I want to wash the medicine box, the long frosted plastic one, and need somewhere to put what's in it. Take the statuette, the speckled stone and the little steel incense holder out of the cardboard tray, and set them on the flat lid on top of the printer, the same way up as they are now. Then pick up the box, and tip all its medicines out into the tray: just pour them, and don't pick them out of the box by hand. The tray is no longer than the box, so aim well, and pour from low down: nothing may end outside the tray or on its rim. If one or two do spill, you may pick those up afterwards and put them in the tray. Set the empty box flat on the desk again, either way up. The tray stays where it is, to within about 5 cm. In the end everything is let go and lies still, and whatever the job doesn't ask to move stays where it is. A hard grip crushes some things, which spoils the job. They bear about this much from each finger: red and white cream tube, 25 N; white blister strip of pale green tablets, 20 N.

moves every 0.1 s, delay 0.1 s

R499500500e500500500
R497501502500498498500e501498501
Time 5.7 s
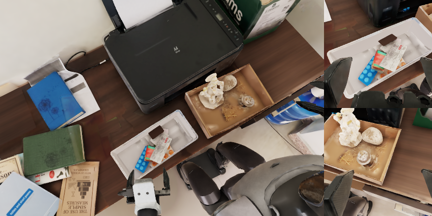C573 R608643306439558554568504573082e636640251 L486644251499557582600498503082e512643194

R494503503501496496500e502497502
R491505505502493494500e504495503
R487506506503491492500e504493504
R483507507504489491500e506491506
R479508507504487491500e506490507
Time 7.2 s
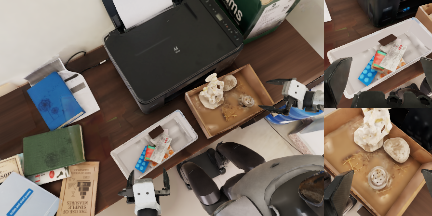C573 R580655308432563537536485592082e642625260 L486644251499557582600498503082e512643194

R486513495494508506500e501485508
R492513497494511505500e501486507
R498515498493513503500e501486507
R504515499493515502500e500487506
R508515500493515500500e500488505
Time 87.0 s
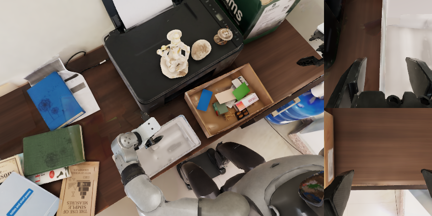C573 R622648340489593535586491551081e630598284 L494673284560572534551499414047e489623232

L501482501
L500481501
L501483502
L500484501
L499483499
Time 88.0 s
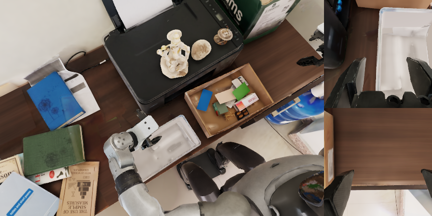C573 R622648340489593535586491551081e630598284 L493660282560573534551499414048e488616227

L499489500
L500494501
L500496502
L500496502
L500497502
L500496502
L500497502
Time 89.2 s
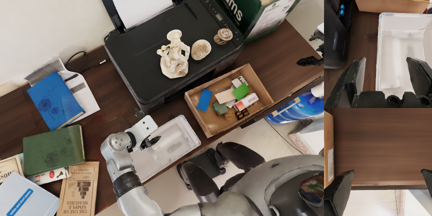C573 R622648340489593535586491551081e630598284 L492657282560572535551499414048e488614226

hold
hold
hold
hold
hold
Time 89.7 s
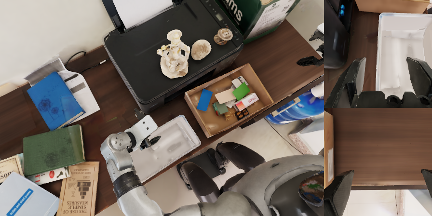C573 R622648340489593535586491551081e630598284 L492657282560572535551499414048e488614226

hold
hold
hold
hold
hold
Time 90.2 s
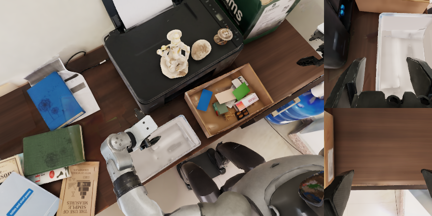C573 R622648340489593535586491551081e630598284 L492657282560572535551499414048e488614226

done
